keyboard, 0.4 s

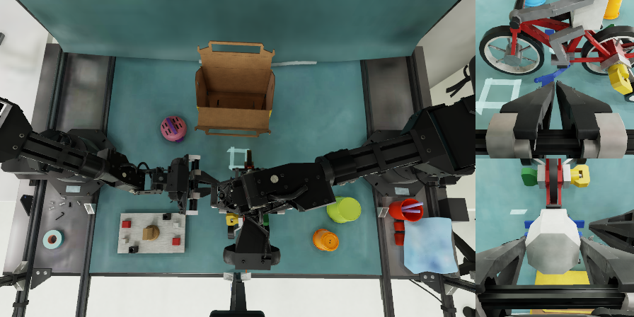R 28 563 35, 2 100 0, -100 2 2, 58. L -51 690 73, 91 41 -1, -1 -1 -100, 0. Camera 784, 0 98 21, 100 0 0

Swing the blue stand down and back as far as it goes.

R> x41 L> d24 f8 w10
